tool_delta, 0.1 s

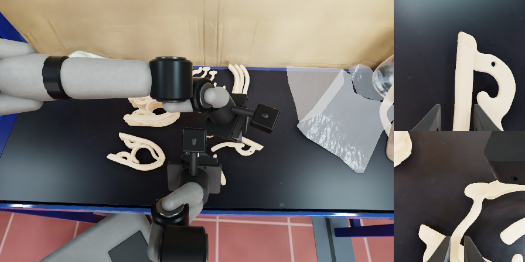R -14 510 174, 5 61 79, 100 0 -6, 9. L 83 506 215, 45 88 -18, -43 4 -90, 22. Camera 550, -3 91 41, 100 3 0

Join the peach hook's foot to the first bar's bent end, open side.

R501497501501500500491 L501499499500500500504
